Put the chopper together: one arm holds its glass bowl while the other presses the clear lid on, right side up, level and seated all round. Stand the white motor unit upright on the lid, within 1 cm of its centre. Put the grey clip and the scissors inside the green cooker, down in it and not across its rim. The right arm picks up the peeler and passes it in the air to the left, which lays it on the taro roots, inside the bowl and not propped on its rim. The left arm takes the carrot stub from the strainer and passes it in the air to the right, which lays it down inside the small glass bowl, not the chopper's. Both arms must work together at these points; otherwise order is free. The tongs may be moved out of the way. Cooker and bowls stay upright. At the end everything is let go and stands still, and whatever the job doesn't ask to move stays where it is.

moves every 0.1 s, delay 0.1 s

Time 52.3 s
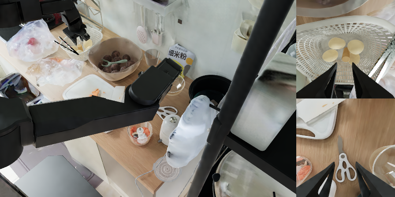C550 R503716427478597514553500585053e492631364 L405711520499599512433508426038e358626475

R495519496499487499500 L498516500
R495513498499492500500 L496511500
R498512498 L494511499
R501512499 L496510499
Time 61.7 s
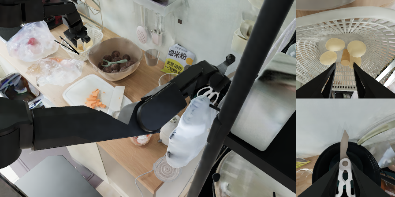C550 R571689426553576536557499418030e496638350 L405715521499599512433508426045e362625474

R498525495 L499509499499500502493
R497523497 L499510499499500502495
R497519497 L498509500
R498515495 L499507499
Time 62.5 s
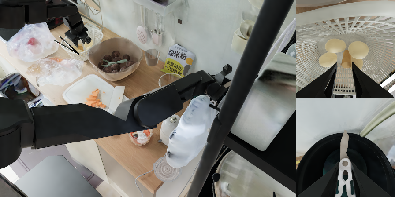C550 R571700424553577535556499417030e494639355 L406717521499599511433508426038e365626473

R500509498 L498509499
R500504498 L498507499
R500502498 L498506498
L498506498
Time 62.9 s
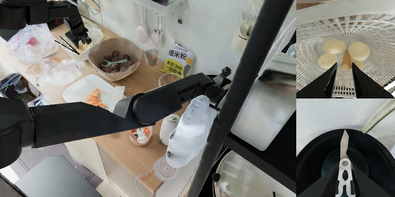C550 R571703424553578534556499417030e493639357 L406718521499599511433507426038e367626473

L498506498
R500502499 L499506497
R500502499 L499505498
L499504498
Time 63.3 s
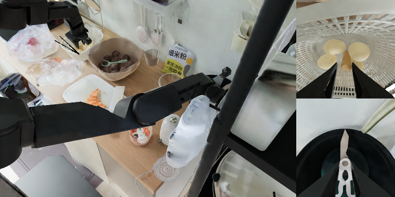C550 R571703424553578534556499417030e493639357 L406718521498599511433507426038e367626473

L498503499
L498501500
L498501500
L497501500
L497501500
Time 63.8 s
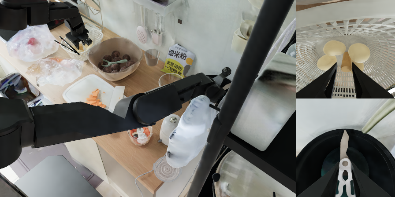C550 R570703424553578535556499417030e493639357 L406719521498599512433507426038e367627473

L498501500
L498501500
L498501500
L498501500
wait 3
R500500500500500500514 L499501500500500500472
R500500500500500500514 L499501500500500500472
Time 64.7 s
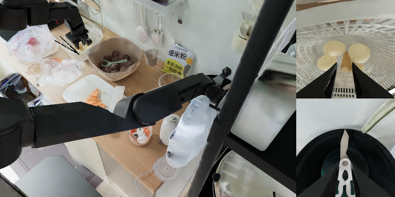C550 R571703424553578535555499417030e493639357 L406719521498599511433507426032e367627473

R500500500500500500512 L502498501501500499484
R499498502 L502498501501500499486
R499498502 L502498500500500499486
R500497503 L501498500500500499486
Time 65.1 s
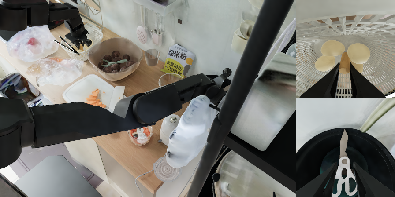C550 R571703424553578534555499417042e493639357 L405720521497599512433507426025e367628473

R500498502 L501498501
R500481500 L501481500
R500464500 L501464500
R492454504504492495508 L501450496505498492490
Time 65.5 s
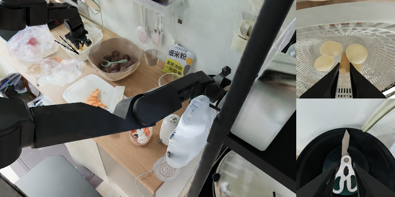C550 R569700425551579533555499416042e494640354 L404718519495599511433505426025e363627473

R485457500506488493508 L504443493510495486490
R471479500506485493500 L501451482510497485490
R465492503507484493500 L504466470508499486490
R470497505505487495500 L510478472506502490490
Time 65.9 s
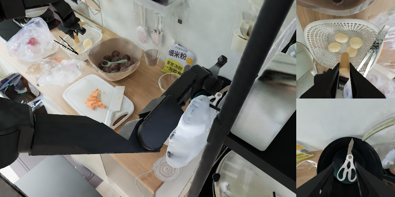C550 R562688425551573545566500425049e497644339 L402700518508597523444523421025e338624477

R476498501504489496500 L522478472501505493490
R480495499505489495500 L527478477498503495490
R477498496505489495500 L530477478497503496490
R486502494502493497500 L525481486499503496490
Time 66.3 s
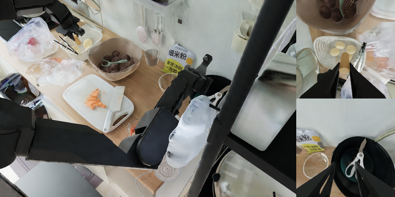C550 R552687428547566559578500438049e496650330 L407694507515596522445527421025e331625476

R485500496502493497500 L533485483498505495490e516504501
R482497498504491495500e496509483 L537490477495506495490e521507500
R476500496504488495500e495511478 L544493470491506494490
R484504494502493497500 L530498479494504497490
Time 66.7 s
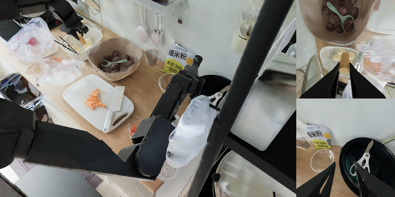C550 R544686429542561568586499448049e495652324 L416689500522596516442525422025e335626477

R487499495503494496500 L527498484495503497490
R483496497504491495500 L528497482494503496490
R478500496503489495500 L537496476492504496490
R486503494501493496500 L531495480494504497490
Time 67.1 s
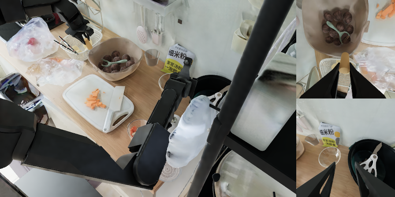C550 R536686429536555576591497459049e494655320 L425690492526596505440520423024e341628476

R486501495502493496500 L529495484495504497490
R480501497503490495500 L529494483494503496490
R475504496503489495500 L538493478493504495490
R484505495501493497500 L532492481495504496490
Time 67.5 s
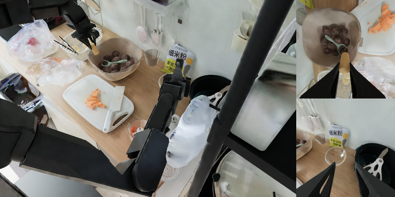C550 R528685430529548583595494471049e494656316 L434690484529595494436515424024e347629476

R484505495501493497500 L530492483495503496490e523505496
R481502496502491495500 L531491483494503496490e523505495
R475504496502489495500 L538493476492503495490
R483505496501492497500 L530497478494503497490
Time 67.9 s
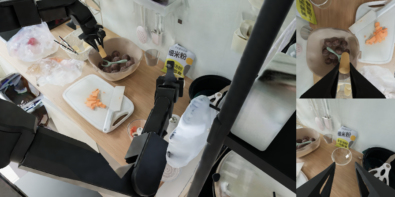C550 R521685430521544588598490482049e493656313 L444688477534593485433512426024e355631475

R484504496502492496500 L527497481494503497490
R481503496503491495500 L528497481493503496490
R476506495502489495500 L536496476492504496490
R483506495501492497500 L529495479495504497490
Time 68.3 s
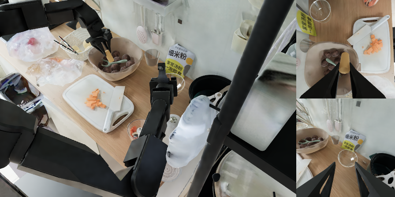C550 R513685431511538592599485494049e493656311 L452688469537589474430508429024e363633472

R484504495501493497500 L528495482495502497490
R481503495502491495500 L529494482494503496490
R475505496502489495500 L535495477493504496490
R483505496501493497500 L530493480495503498490
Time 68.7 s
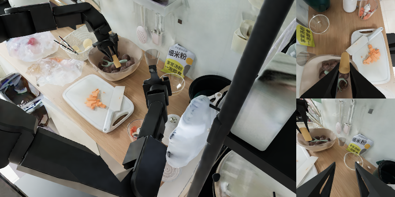C550 R504685431501533594598479506049e493656311 L461689461539584463427504432024e371634469

R484504496501493497500 L529491483496502497490
R481504496502491496500 L529491485495502496490
R479505496502490496500e498503497 L530493482495503497490
R483504496502492496500e498503497 L530492479495503497490
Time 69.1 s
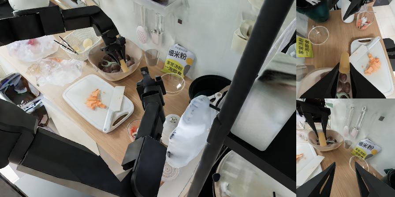C550 R497685432491530595595474517049e493656310 L470688454541579455424502434024e380634466

R492503497501497499500 L520492490498501498490
R493501498501497499500 L515493496499500499490
R490501499501496498500 L514493495498501499490
R490501499501496498500 L518492491498502498490
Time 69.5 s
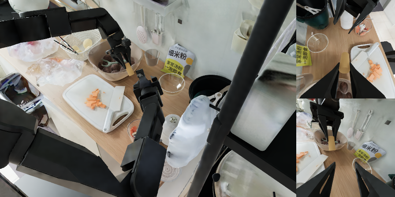C550 R493686431487528595593471522049e493657310 L475688449542576450423500436024e387634462

R490501499501496499500 L518491489
R491502499501496498500 L515492491499501499490
R492502499501497498500 L513493493
R492501499500497499500 L513494495500501499490
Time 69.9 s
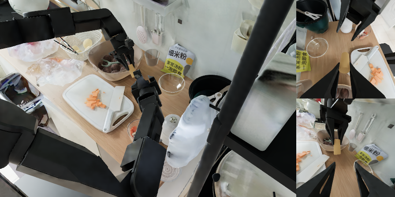C550 R491686431483527595591468525049e493657310 L479687446542573446422499438024e391632460

R492501499500497499500 L513493492e516485492
R493501499500497499500 L512493494500501499490
R496500500 L506497497503502501490
R497500500 L506497498
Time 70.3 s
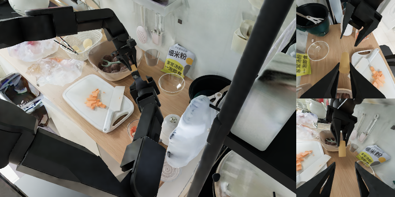C550 R489686431481527594591468528049e493657310 L481686445543571444421499438024e394629458

R498501500 L505497497
R498501500 L505497497
R498501500 L505497497
L505497497
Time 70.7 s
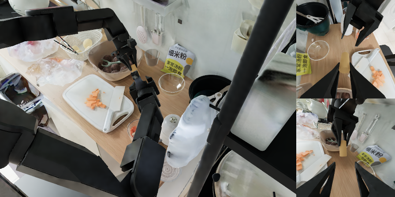C550 R488686431480527594590468528049e493657310 L481686445543571445422499438024e395629458

L505496497
L503497498
hold
hold
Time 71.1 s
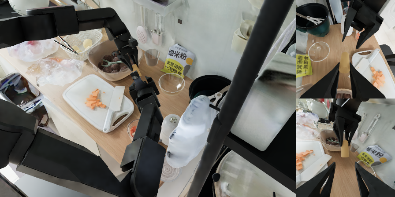C550 R488687431480527594590468529049e493657311 L483685444542572445421499439024e396628457

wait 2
R496501511
R493502519
R492501520500500500500
R497503517
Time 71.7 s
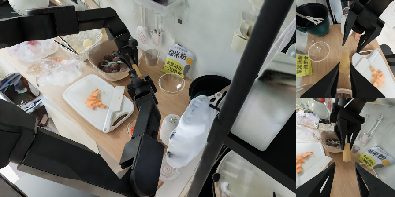C550 R485686435478527594590467530049e492658314 L483685444542572445421499439024e396628457

R504506513
R503506514
R501503512
R502504510
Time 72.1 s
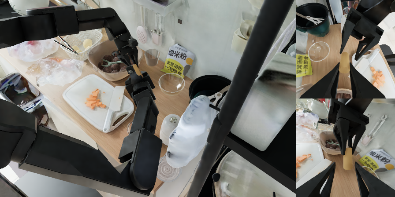C550 R483688439479527594590467530049e491659319 L483685444542572445421499439024e396628457

R505504509
R504504509
R503503509
R503503509
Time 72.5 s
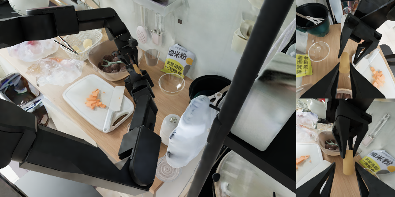C550 R483688442479527594590467530049e491660321 L483685444542572445421499439024e396628457

R504503507
R504503505
R505502502
R504502502499502499460
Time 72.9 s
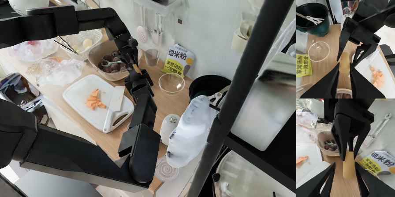C550 R482689444479527594590467530049e491660323 L483685444542572445421499439024e396628457

R504501502499502499460
R502500502500500500473
R499501501500500501485 L501499502
R500501501500500501486
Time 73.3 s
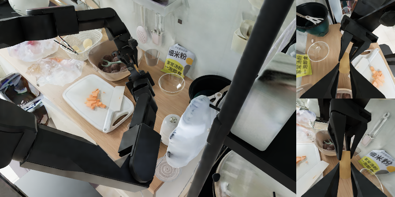C550 R484689444481528594590466528024e491660323 L482686444542572445421499439024e396628457

R499501501500500500486
hold
hold
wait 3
L501500500500500500523
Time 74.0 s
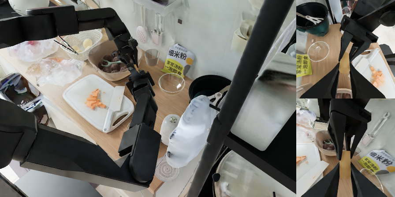C550 R484689444481528594590466529024e491660324 L482686444542572445421499439024e396628457

L500500500500500500523
L500500500500500500518
R504501497
R505501496
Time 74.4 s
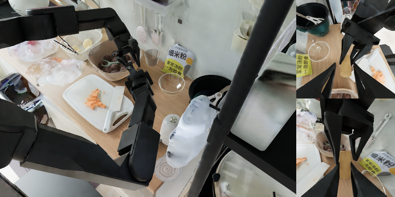C550 R482689445480527594590467529024e490661324 L483686444542572445421499439045e396628457

R504501497
R503501497
R510504487498503501490 L496496503
R518508477496505502490 L492491507
R522511483493510504490 L490486510499500499500
R521509497490513506490 L488485515499500498500
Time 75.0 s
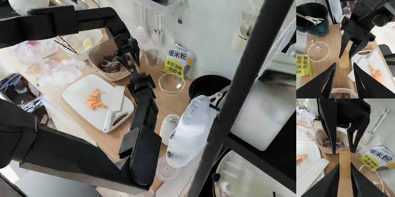C550 R487692441484532593592470526024e491660322 L482684444541572445421498439045e395628458

R515502509492513507490 L485490512497499497540
R512502514492513507490 L484493506496499495540
R513504514492513507490 L480501500494500494540e471511516
R516503513492514507490 L476511496493501495523e470515513
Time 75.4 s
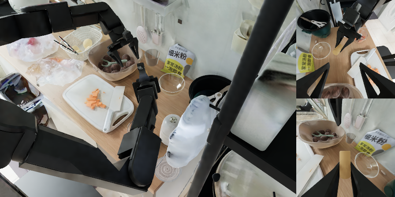C550 R495696441499546589598481511024e490661322 L478679447546567442422500438083e388629463

R520501513492515507490 L474515495495502497511
R519499515492514506490 L477514493494501496500
R518500515492514507490 L479514491493501495500
R517501515492514507490 L480513491493500495500
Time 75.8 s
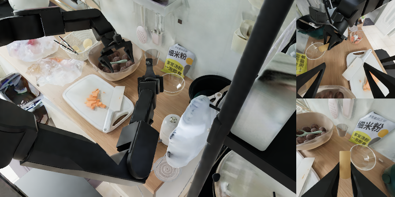C550 R502700443512560579599490492024e488663328 L470684445549559436421499439099e379635466

R518501514492514507490 L481512491494500495500
R518502514492514507490 L481512491494500495500
R519502514491515507490 L483511493494500495500
R518503514491515507490 L484511494495500496500
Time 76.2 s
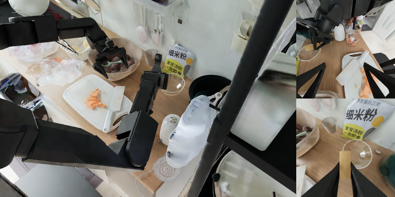C550 R510703446522572566596496473024e487662338 L464689441553549431421499439099e371643466

R517502515492514507490 L485509495495500496500e483509502
R517503513491514507490 L486508495496500496500e484507502
R512501510495509505490 L487508498
R510500509496508504490e494495521 L490508498
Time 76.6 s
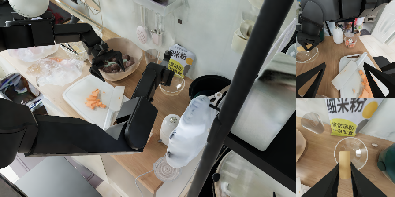C550 R516705450526582552590499456024e486659349 L461691439556541428421500438099e367647466

R510503506495508504490e493495521 L494505499
R508502509496508504490 L495504500
R506499510497507503490 L495504500
R506499508497506503490 L495504500
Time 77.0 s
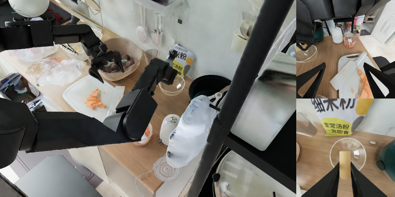C550 R520707451527586543585500447024e484657356 L460692438556541428421499439099e366647466

R506500506496506503490 L495503501
R506500506497506503490 L496503501
R505499508497505503490 L498502500
R502499506498503502490
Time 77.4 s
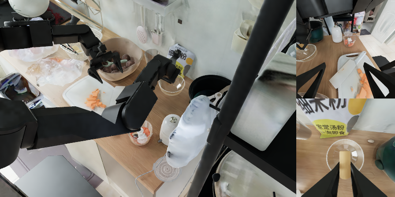C550 R523708452528589536581499441024e483654362 L459692439556541428421499439099e365648467

R500497505 Le501496502
R498498504 Le501496502
R498498504
R497497505 L502494503
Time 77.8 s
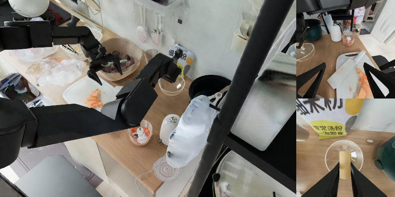C550 R524709452527590534580499440024e483652364 L458695438555542428421498439099e365647467

R497496505 L503494503
R498497504 L503495502
R500498502 L501497502
hold
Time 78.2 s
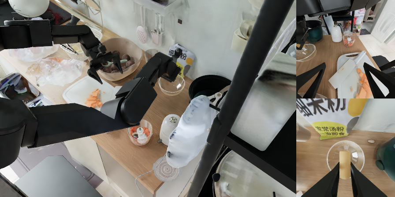C550 R523708453527590535580499440024e482652365 L459693438555542428421499439099e365647467

hold
hold
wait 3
R501513500502500499490
R502523501503500498490
